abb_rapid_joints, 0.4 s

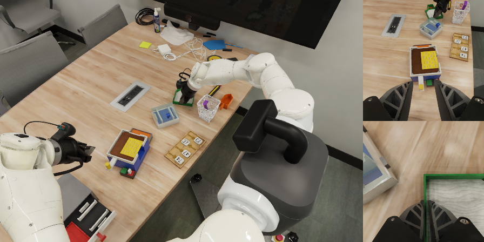R joints -22 -31 -8 -58 69 29 24, 519 -419 22, 40 17 -90, 39 -92 0, 3. L joints -3 -37 -4 -75 -42 29 -74, 508 161 315, 11 -64 -76, -99 -16 0, 30. Camera 31 322 956, 34 -52 -78, -83 -56 1
T_ROB_R: MoveAbsJ [-21.7,-31.3,-8.4,-58.3,69.4,29.0,23.6], vmax, fine, tool0;
T_ROB_R: g_MoveTo 2.5;
T_ROB_L: MoveAbsJ [-3.2,-36.7,-4.5,-75.0,-41.6,28.7,-73.5], vmax, fine, tool0;
T_ROB_L: g_MoveTo 29.5;

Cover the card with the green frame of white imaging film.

T_ROB_R: MoveAbsJ [-19.5,-29.0,-8.2,-61.6,68.9,31.3,23.4], vmax, fine, tool0;
T_ROB_R: g_MoveTo 0.0;
T_ROB_L: g_MoveTo 29.7;
